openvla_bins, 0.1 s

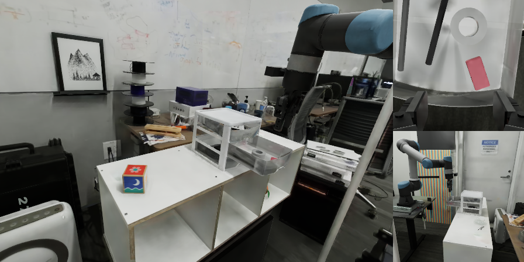R 263 -21 578, -12 91 41, 74 -19 65, 50. Camera 654, 8 -94 -34

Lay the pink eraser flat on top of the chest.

126 134 135 122 112 110 150
